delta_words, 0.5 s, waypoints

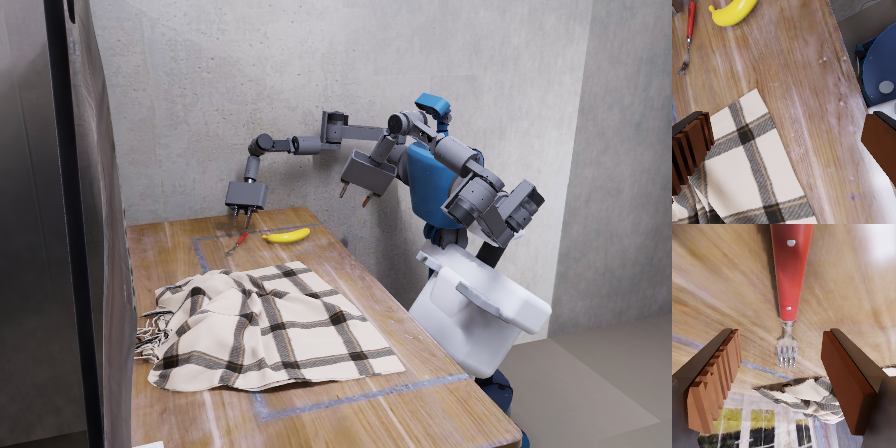R -333 712 1948, -14 78 -61, 98 1 -22, 37. L 53 537 1696, -38 84 39, 91 40 3, 68. Camera 771, 0 34 94, 100 0 0

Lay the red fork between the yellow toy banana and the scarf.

R right 4 down 16 near 1 tipaway 0 open 1 L right 0 tipaway 0 open 1
